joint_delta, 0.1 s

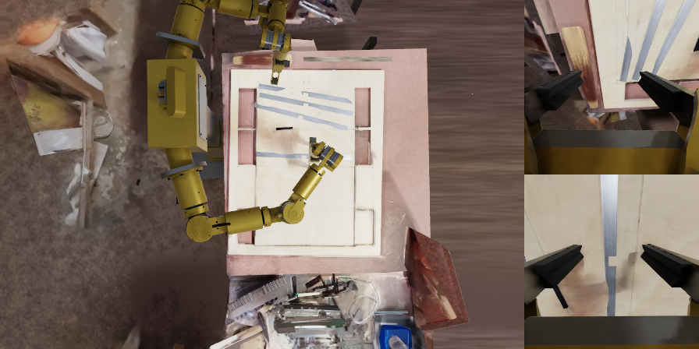R joints -7 83 1 -44 83 86 56, 476 -161 41, 1 0 -100, -6 -100 0, 90. L joints 17 81 -35 -100 -84 124 -95, 310 223 136, -11 0 -99, -11 -99 1, 91. Camera 278 -312 2025, -2 4 -100, 100 -2 -2

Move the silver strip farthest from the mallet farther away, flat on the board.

R500500500500500500500497 L500500500500500500500501
